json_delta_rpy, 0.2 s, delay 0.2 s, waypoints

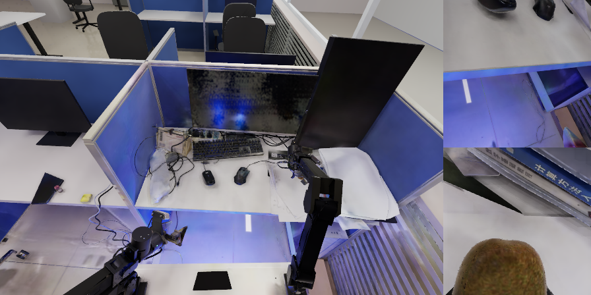R 448 -457 90, 25 -56 -79, -91 -42 1, 44. L 200 148 85, 69 -57 -45, -41 -82 40, 88. Camera -120 -9 893, 69 -3 -72, -2 -100 3

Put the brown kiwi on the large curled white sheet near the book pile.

{"right": {"position": {"x": -0.8, "y": -39.3, "z": -30.5}, "rotation": {"roll": -0.5, "pitch": -0.1, "yaw": -3.2}, "grip": 0.42}, "left": {"position": {"x": 0.0, "y": 0.0, "z": 0.1}}}
